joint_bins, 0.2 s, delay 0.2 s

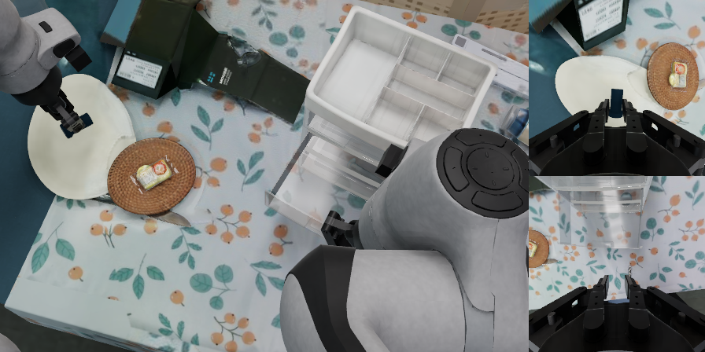R joints 17 -23 15 -159 16 144 -18, 342 -42 209, 9 12 -99, -14 -98 -14, 26. L joints 108 73 -83 -132 80 114 -35, 470 455 93, 12 -7 -99, -51 -86 0, 22. Camera 111 6 862, 42 14 -90, 31 -95 0

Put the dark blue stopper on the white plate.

127 137 138 121 125 143 136 79 128 127 128 128 127 129 128 0
